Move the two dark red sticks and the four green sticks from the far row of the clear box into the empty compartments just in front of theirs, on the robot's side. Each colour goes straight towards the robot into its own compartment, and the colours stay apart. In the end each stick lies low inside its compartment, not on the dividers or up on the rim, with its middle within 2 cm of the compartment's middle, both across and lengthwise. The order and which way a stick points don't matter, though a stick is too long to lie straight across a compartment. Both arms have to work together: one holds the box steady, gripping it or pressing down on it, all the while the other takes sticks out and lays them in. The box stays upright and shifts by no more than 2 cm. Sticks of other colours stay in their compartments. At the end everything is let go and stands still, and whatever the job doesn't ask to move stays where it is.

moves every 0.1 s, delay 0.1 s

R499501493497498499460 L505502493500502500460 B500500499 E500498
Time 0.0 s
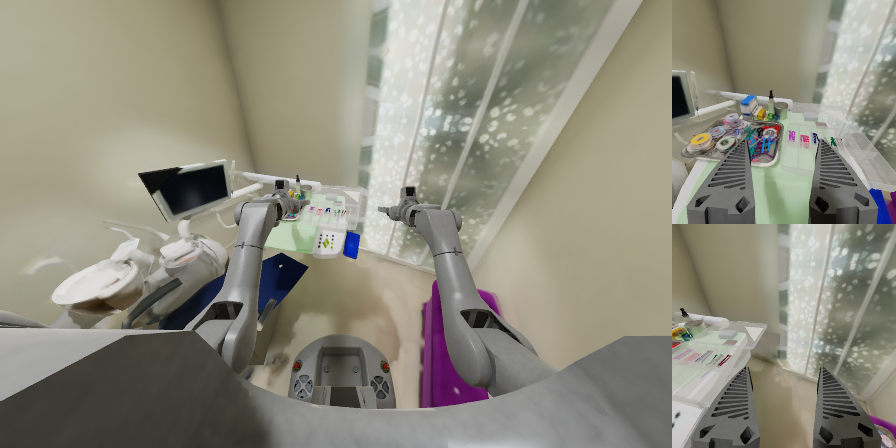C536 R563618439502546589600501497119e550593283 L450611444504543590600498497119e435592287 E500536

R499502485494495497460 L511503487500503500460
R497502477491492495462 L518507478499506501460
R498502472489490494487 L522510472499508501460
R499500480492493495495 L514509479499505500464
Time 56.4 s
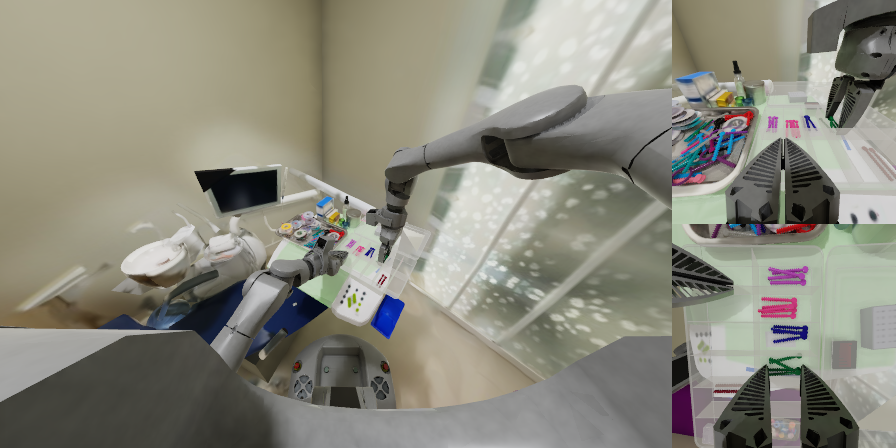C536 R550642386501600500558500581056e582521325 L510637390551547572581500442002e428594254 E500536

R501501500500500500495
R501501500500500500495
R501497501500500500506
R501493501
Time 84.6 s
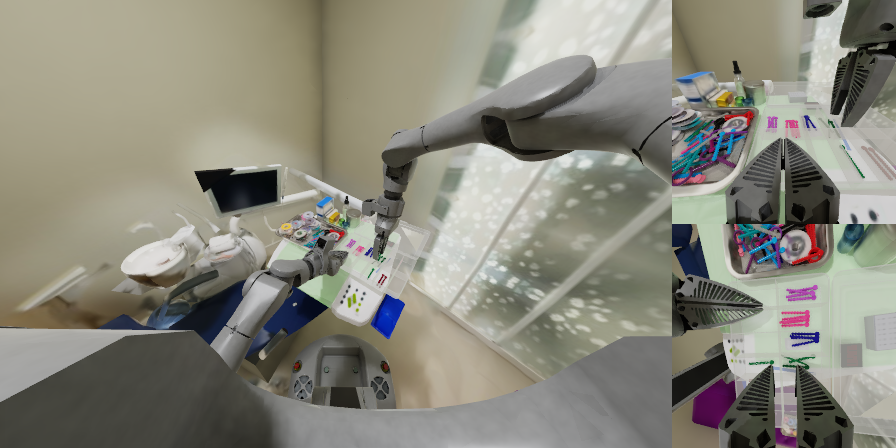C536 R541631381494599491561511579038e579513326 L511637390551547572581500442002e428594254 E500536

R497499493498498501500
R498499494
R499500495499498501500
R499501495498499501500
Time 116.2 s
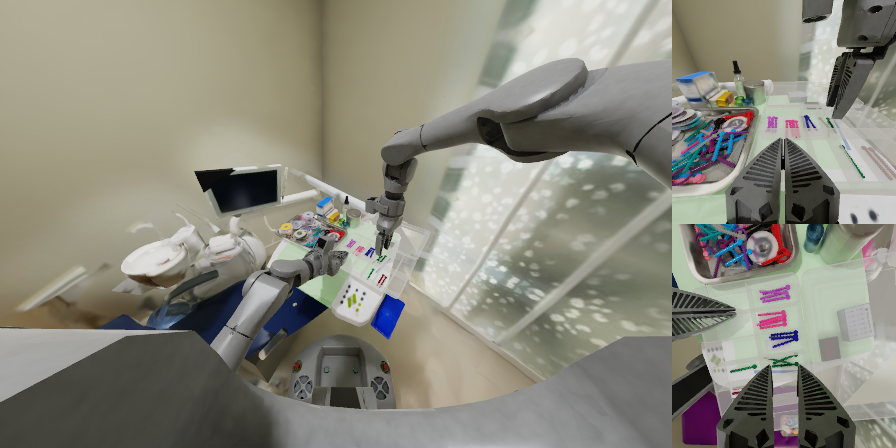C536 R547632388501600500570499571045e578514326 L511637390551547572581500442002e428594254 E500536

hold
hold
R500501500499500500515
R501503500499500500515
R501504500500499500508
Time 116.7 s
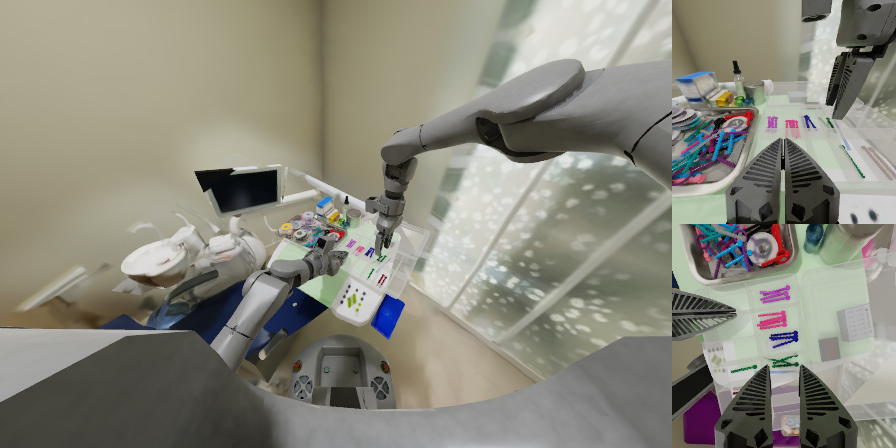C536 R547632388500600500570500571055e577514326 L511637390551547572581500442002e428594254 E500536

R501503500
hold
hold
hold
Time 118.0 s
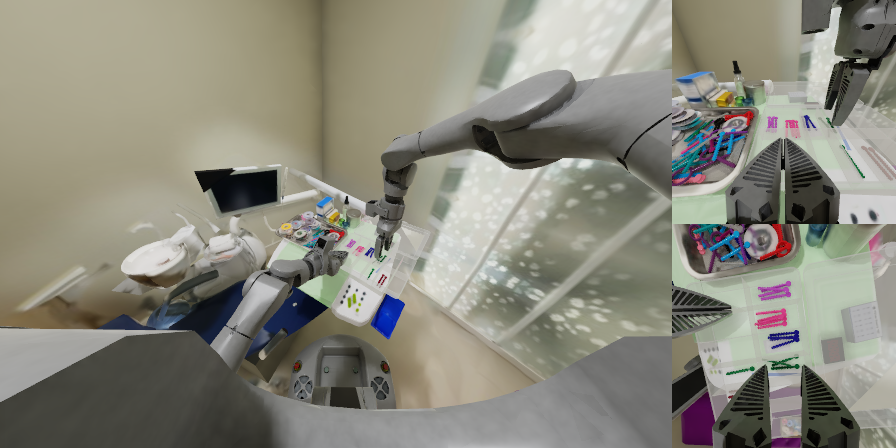C536 R547636388500600500570500572059e577517326 L511637390551547572581500442002e428594254 E500536

R500515500
R500510500
R500506501
R500506501
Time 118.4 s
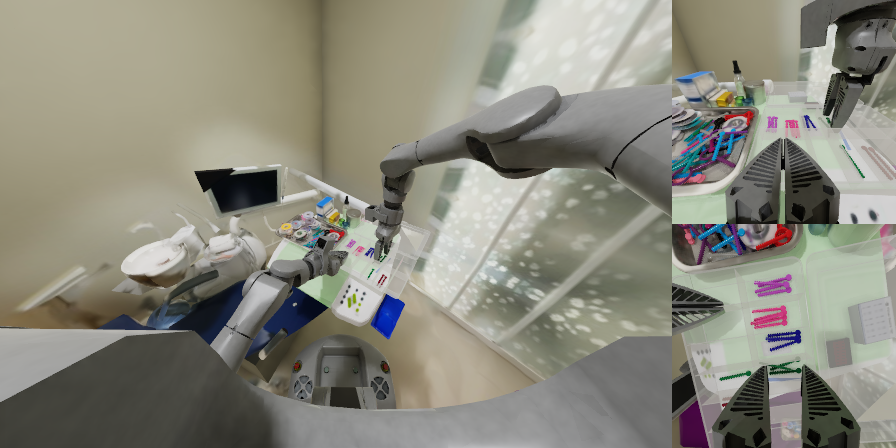C536 R548641388500600499570500572060e576520326 L510637390551547572581500442002e428594254 E500536

R499505500
R499505500
R500505501
R500505501
R499505500500500500495
R499505500500500500495
R500505501500500499492 B502500505
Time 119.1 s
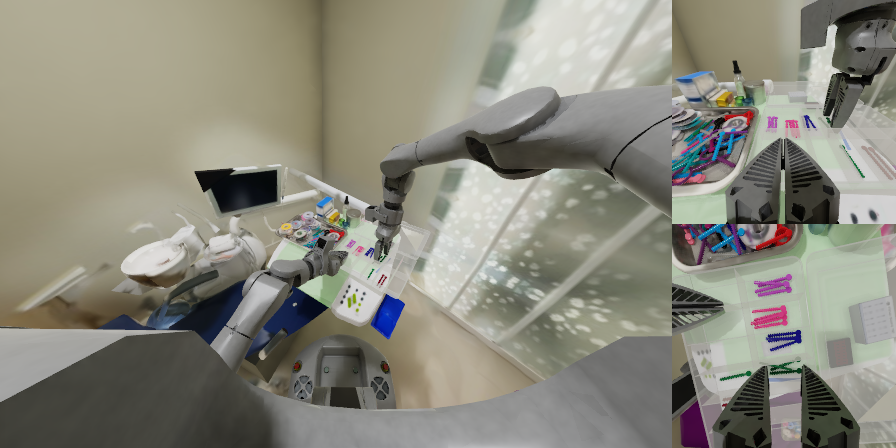C536 R547641388500600499570501571057e576520326 L510637390551548572581500442002e428594254 E500536

R501503501501500499492 B502500506
R501502501501500499492
R503503503
R503503503
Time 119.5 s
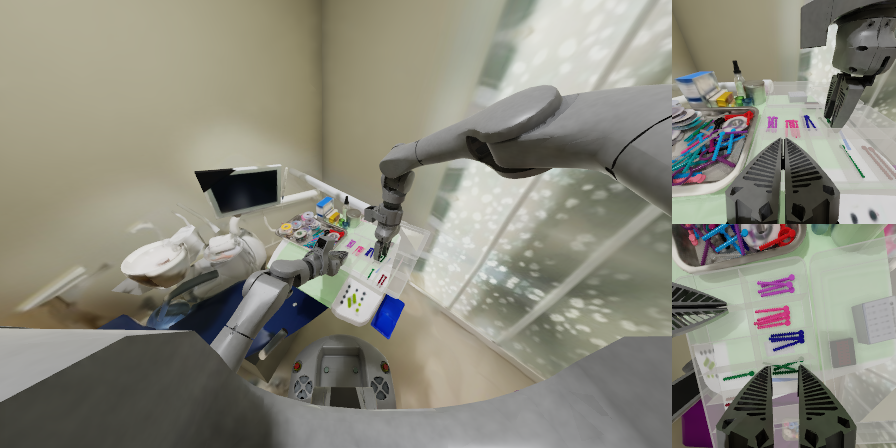C536 R546641387499600499570501571046e576520326 L510637390551548572581500442002e428594254 E500536

R504501503e497504500
R503500502
R503500502
R503497502
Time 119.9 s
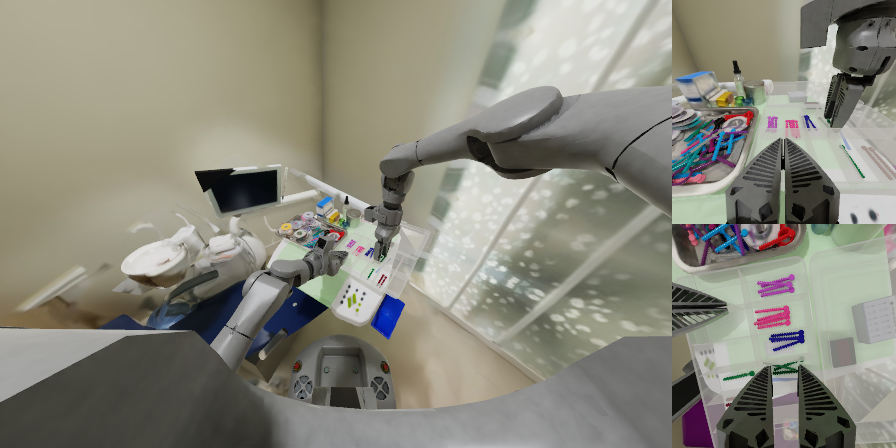C536 R546641387500600499570501571046e577520326 L511637390551547572581500442002e428594254 E500536

R503493502
R503485502
R502479503
R499476503
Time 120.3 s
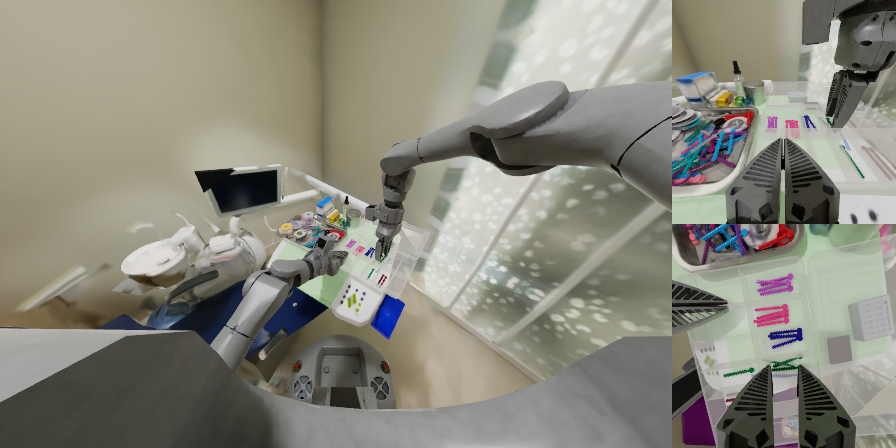C536 R548638387501600499570500571046e577518326 L511637390551547572581500442002e428594254 E500536

R497476502e501479500
R496484502e500485500
R496492504
R496497501
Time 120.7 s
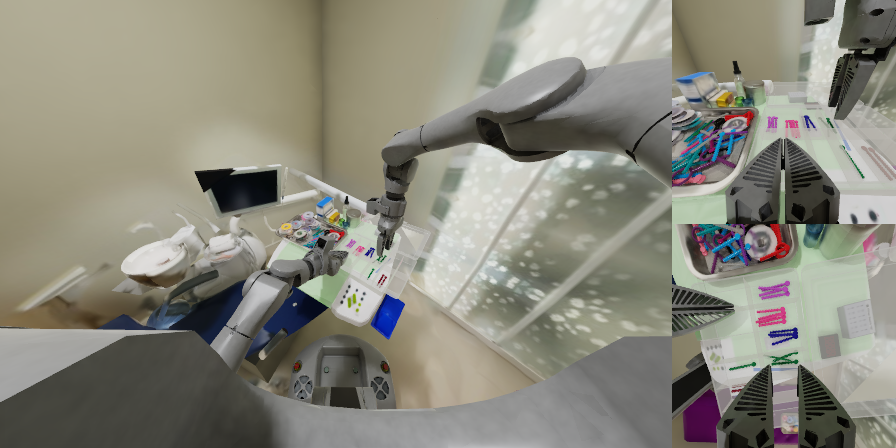C536 R548632387501600499570500571046e578513326 L511637390551547572581500442002e428594254 E500536

R497497501
R497497501
R497497502
R498498501
R498498501
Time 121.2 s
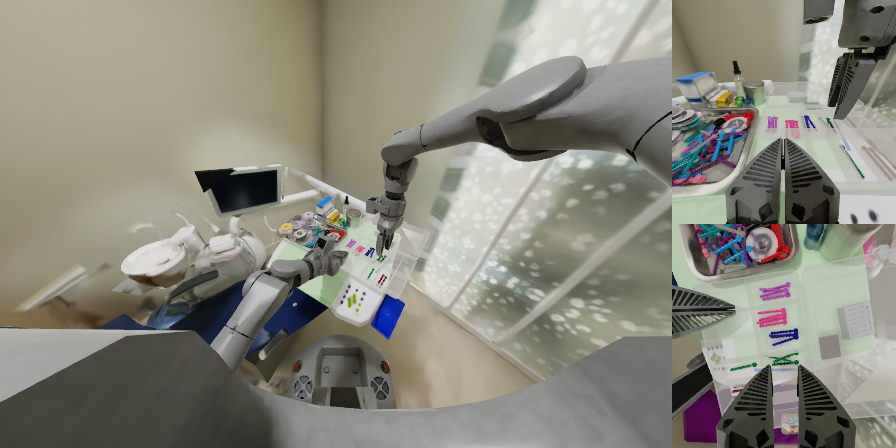C536 R548632388501600499570500571046e577513326 L511637390551547572581500442002e428594254 E500536

hold
hold
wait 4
R500502500500500500514
R499504500500500500514
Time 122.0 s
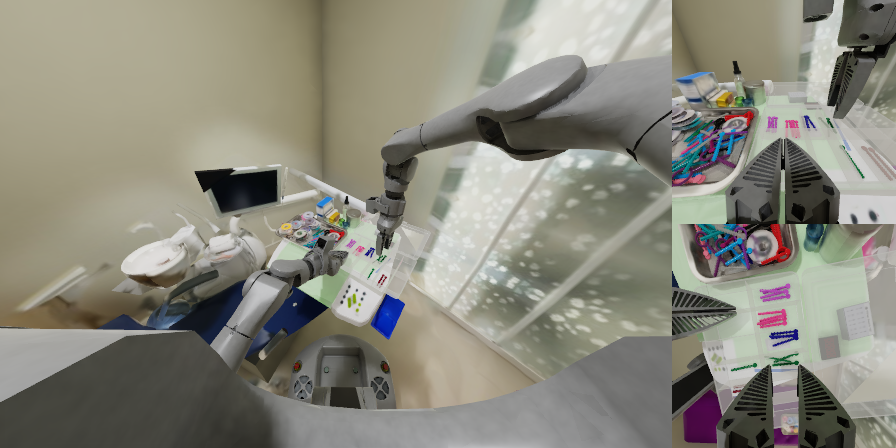C536 R548631388501600499570500571049e577513326 L511637390551547572581500442002e428594254 E500536

R499505500500500500508
R500505500
R500504499
R500504498
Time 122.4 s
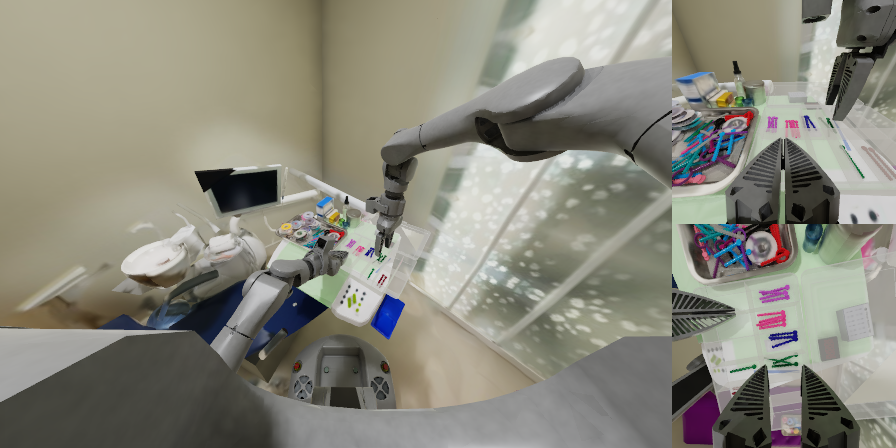C536 R547632388501600500570500571059e577513326 L511637390551547572581500442002e428594254 E500536

R500504498
R500504498
R500502499
hold
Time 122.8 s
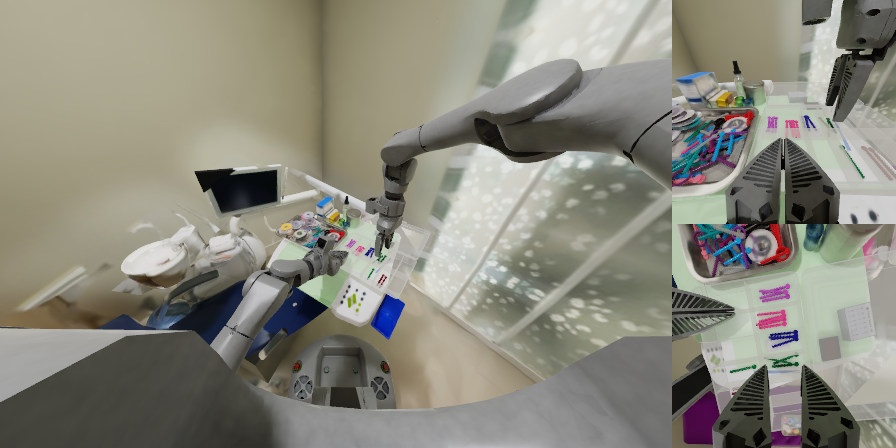C536 R547632388501600500570500571059e577514326 L511637390551547572581500442002e428594254 E500536

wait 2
R500508500
R500516500
R502520501
R503520501
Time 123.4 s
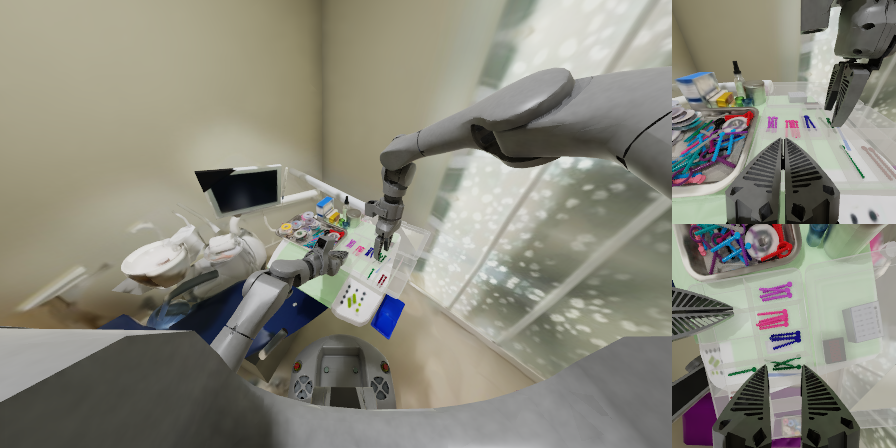C536 R546636388500600499570500571059e576516326 L511637390551547572581500442002e428594254 E500536

R503516500
R503512499
R503508499
R503507499
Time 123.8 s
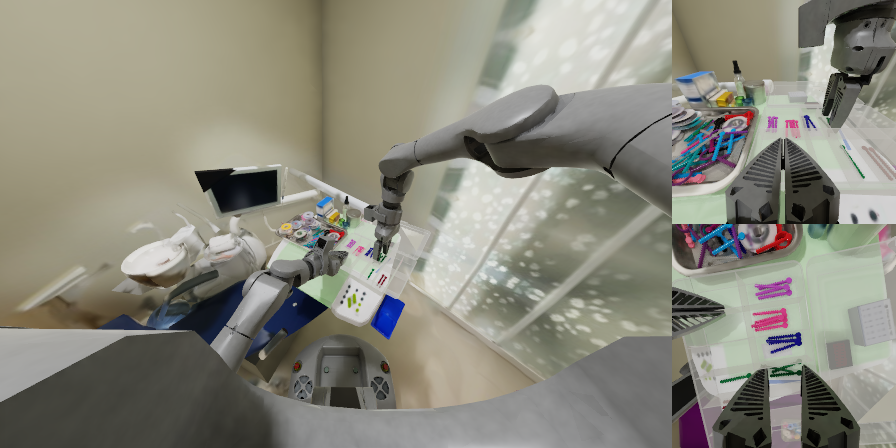C536 R546641389500600500570500571059e576520327 L510637390551547572581500442002e428594254 E500536

R503507498
R502507498
R502506498
R503506498
R503506498500499500495
R502506498500499500495
R503506499500499499492
